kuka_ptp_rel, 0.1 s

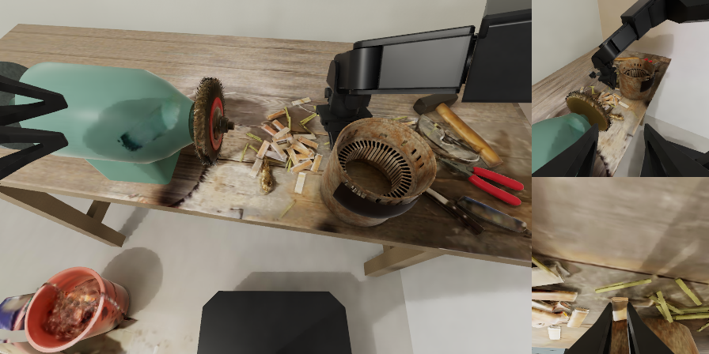R joints -79 22 108 -79 -113 -48 70, 557 -133 15, -29 -3 -96, 9 -100 0, 13. L joints -10 -59 25 129 94 -39 -53, 365 220 303, 37 -88 -29, -93 -37 -5, 45. Torso joints 13. Base. Camera 217 26 458, 50 1 -87, 0 -100 -1

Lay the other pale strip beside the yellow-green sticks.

R: PTP_REL {A1 -0.43, A2 -0.24, A3 -0.05, A4 0.61, A5 0.09, A6 0.40, A7 0.75}
R: GRIP(0.0)
L: GRIP(44.5)
